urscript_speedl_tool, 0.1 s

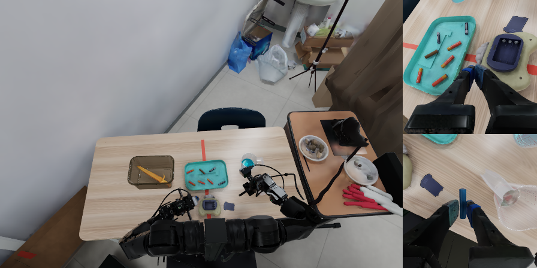R 229 1115 377, -17 97 19, 83 4 55, 9. L -19 1161 340, 71 50 50, 39 31 -87, 0. Camera 1244, 0 85 53, 100 0 0

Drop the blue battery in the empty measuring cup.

speedl(in_tool([-0.021, 0.122, -0.012, -0.21, -0.06, 0.66]), a=5) # right
rq_move(255) # right
speedl(in_tool([-0.007, -0.031, -0.002, 0.28, -0.33, -0.62]), a=5) # left
rq_move(255) # left
